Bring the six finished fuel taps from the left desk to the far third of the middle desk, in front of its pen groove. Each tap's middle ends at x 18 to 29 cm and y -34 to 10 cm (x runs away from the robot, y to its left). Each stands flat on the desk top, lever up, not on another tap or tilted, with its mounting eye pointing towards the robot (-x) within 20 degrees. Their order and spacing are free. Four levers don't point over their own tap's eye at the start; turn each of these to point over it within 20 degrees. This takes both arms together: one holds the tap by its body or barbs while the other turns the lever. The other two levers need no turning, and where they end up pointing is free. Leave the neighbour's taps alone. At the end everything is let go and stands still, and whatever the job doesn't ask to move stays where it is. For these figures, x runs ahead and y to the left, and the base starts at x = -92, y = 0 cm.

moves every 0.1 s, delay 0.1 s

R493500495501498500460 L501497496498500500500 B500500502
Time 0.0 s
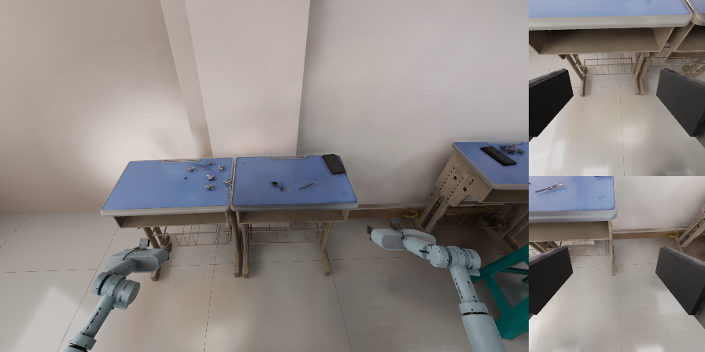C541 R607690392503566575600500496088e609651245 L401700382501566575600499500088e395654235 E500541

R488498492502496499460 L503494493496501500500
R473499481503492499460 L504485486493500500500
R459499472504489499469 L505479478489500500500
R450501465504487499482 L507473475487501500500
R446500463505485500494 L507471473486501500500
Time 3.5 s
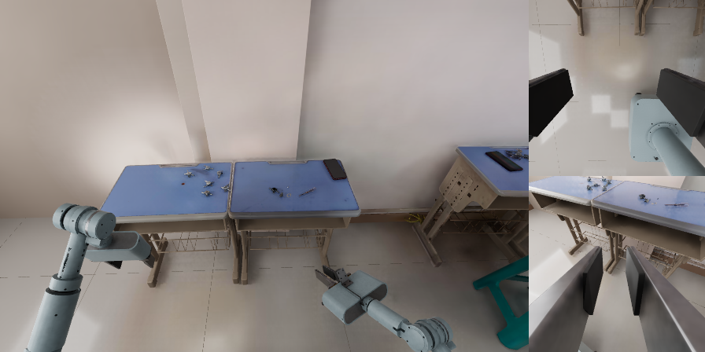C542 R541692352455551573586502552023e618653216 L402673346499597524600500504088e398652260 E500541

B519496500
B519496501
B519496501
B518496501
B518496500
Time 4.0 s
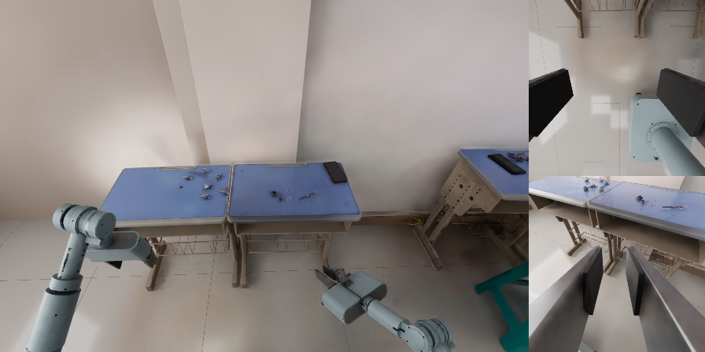C541 R543686354456551574586502551023e618647218 L403667350499597524600500503088e398646264 E500541

B518496500
B519496500
B519496501
B519495500
B519495500
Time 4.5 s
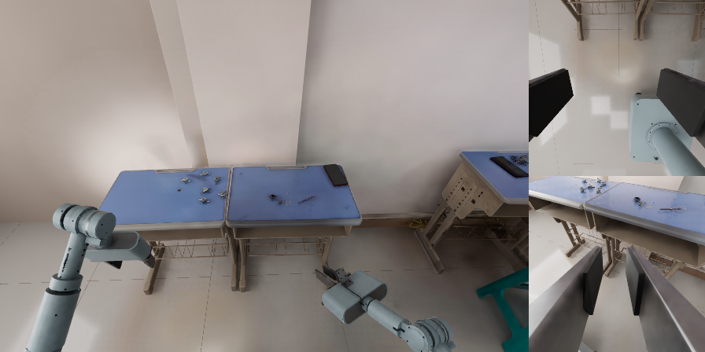C541 R546689358455551574586502551023e622650223 L406670353499597524600500504088e402648267 E500541

B519496501
B519496501
B519496501
B519496500
B519496500
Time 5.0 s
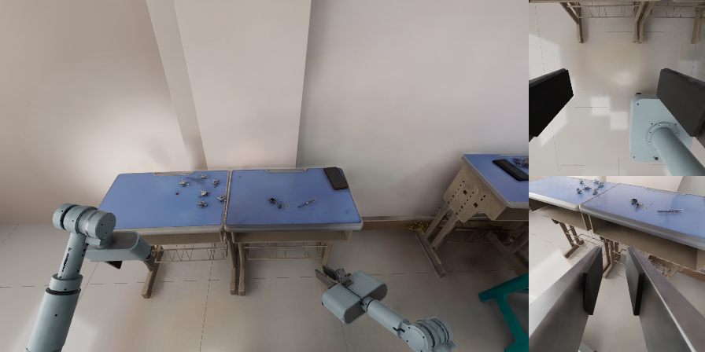C541 R544695354455551574586502552023e621656218 L405676349499597524600500504088e400655263 E500541

B519496501
B519496501
B519496500
B519496500
B519496501
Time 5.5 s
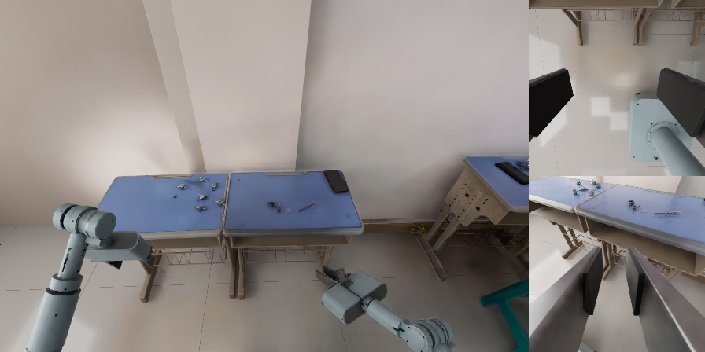C542 R544694354455551574586502551023e621655219 L405675350499597524600500504088e400654263 E500541

B519496501
B519496500
B519496500
B519496500
B519496501
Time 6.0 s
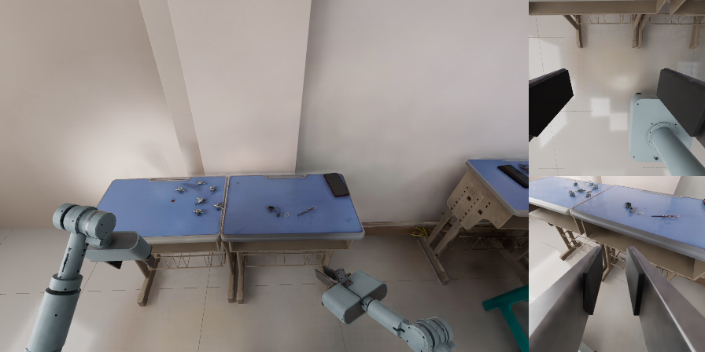C541 R544690354455551574586502551023e620651218 L405671350499597524600500503088e400650264 E500541

B519496501
B519495500
B519495500
B519495501
B519496501
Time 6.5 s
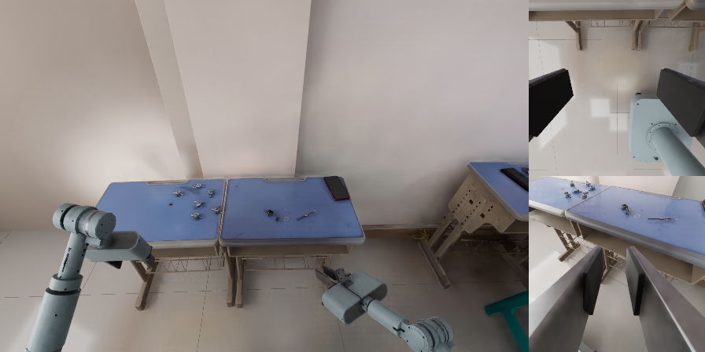C541 R545691353456551574586502551023e621651216 L406672349499597524600500503088e400650263 E500541

B519496501
B519496501
B519496500
B519496500
B519496500
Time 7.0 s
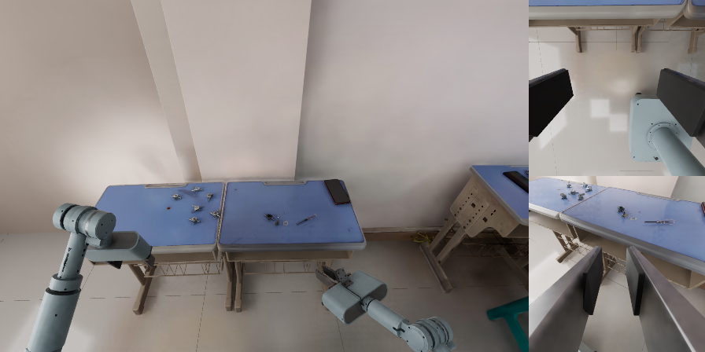C541 R538691355456551574586502551023e614652219 L399672351499597524600500503088e393651265 E500541

B519496500
B519496501
B519496501
B519496500
B519496500
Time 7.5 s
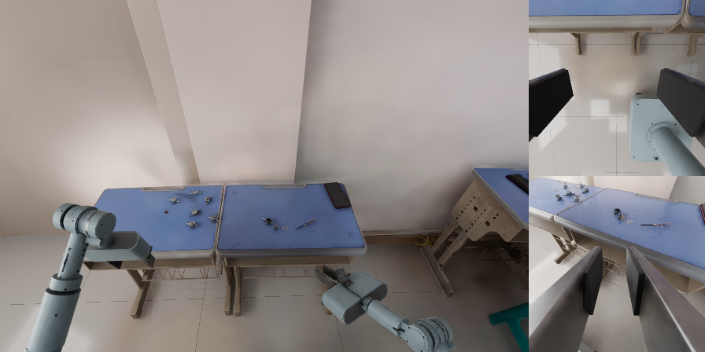C541 R544691355455551573586502552023e621651219 L405672350499597524600500504088e400650264 E500541

B519496501
B519496501
B519496501
B519496500
B519496500
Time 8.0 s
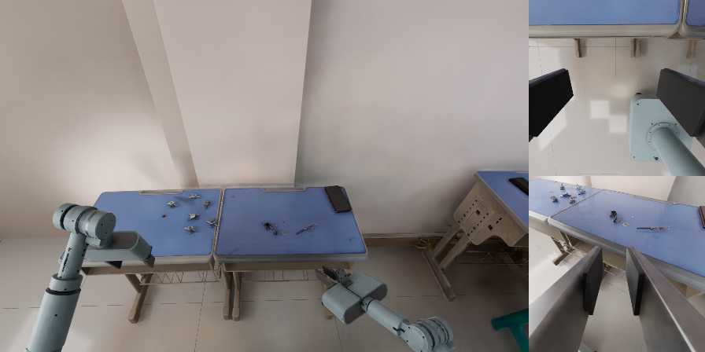C541 R544696356456551574586502551023e619657219 L404677352499597524600500503088e399655266 E500541

B518496501
B518496501
B518496500
B519496500
B519496500
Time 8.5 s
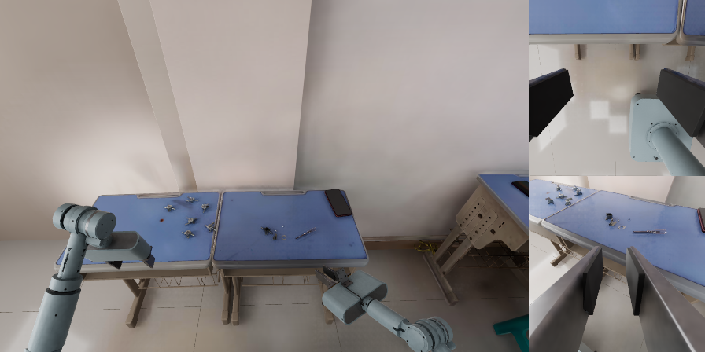C540 R543689352455551574586502551023e619650216 L403670348499597524600500503088e398649262 E500541

B519496500
B519496501
B519495501
B519495501
B519495501
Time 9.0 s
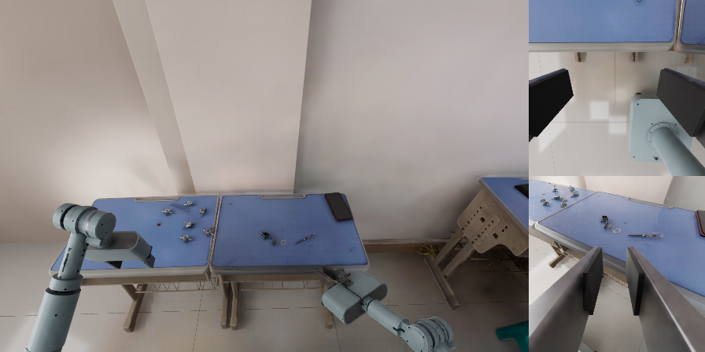C541 R546691355455551573586502552023e623652219 L406672349499597524600500504088e402650263 E500541

B519496500
B519496500
B519496501
B519496501
B519496500
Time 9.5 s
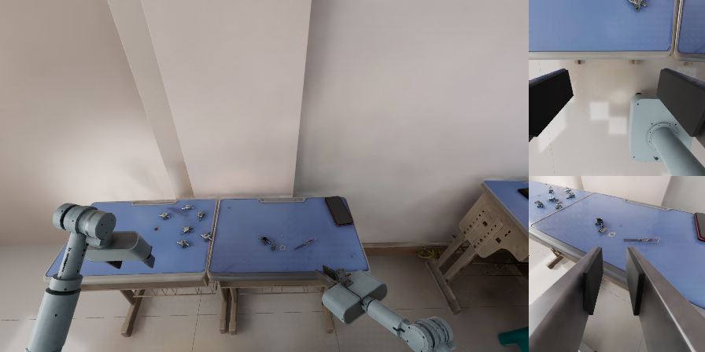C541 R545689354455551573586502552023e622650219 L405670349499597524600500504088e401649263 E500541

B519496500
B519496500
B519496500
B519496501
B519496501
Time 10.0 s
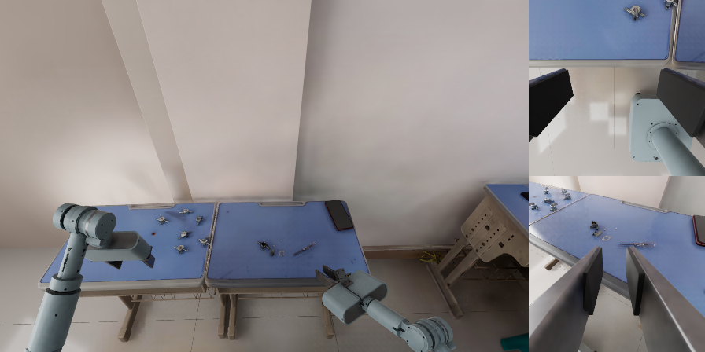C541 R544690352456551574586502551023e620651216 L405671348499597524600500503088e399650262 E500541

B519496501
B519496501
B519496500
B519496500
B519496501
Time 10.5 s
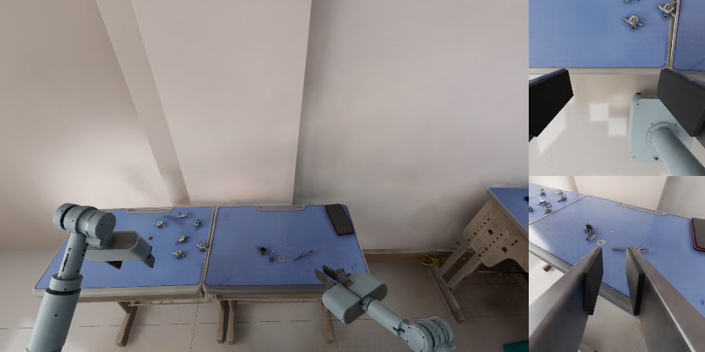C542 R543690351455551574586502551023e619651215 L404671346499597524600500503088e399650260 E500541

B519496500
B519496500
B519496501
B519496501
B519496500
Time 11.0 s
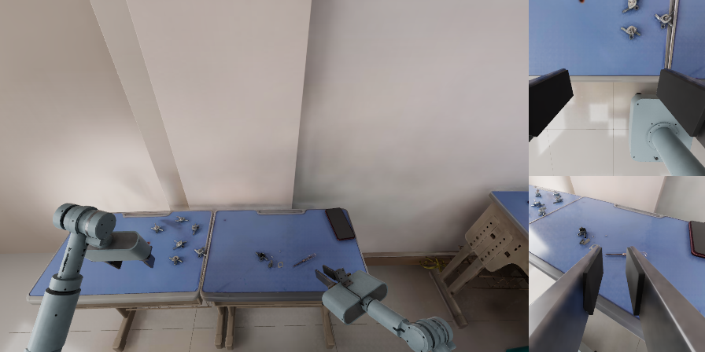C541 R545687349455551574586502551023e621647213 L406668345499597524600500503088e400646259 E500541

B519496500
B519496501
B519495501
B519495500
B519495500
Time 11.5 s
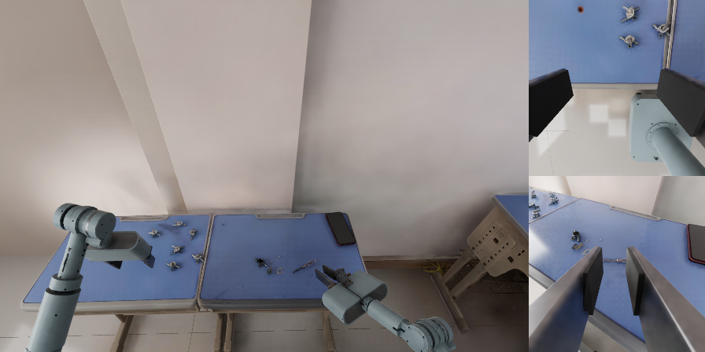C541 R546693356456551574586502550023e621654220 L407674353499597524600500502088e401653267 E500541

B519496501
B518496501
B518496501
B518496500
B519496500
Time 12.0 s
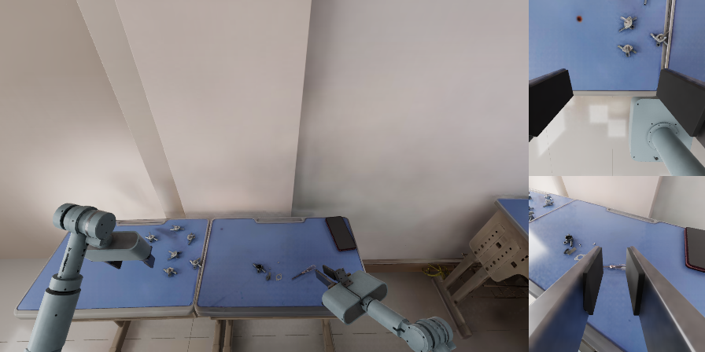C541 R544689351455551574586502551023e620649215 L404670347499597524600500503088e399648261 E500541

B519496501
B519496501
B519496500
B519496500
B519496501
